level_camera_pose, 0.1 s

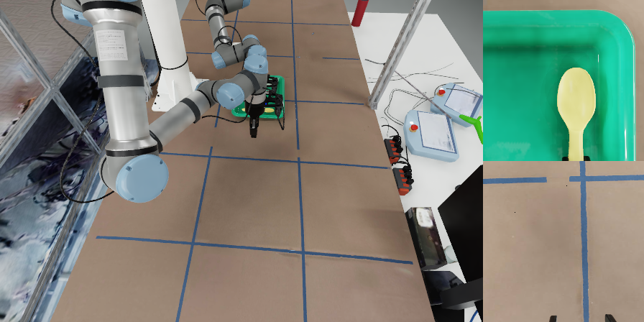R 37 823 745, 0 100 -1, -10 -1 -100, 47. L 53 950 1010, 1 100 0, -10 0 -100, 16. Camera 982, -1 81 59, 100 2 0
R509706436500600499490499400047 L513737502501600500490500400016

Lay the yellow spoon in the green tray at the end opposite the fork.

R509706436500600499490499400046 L513739502501600500490501400000
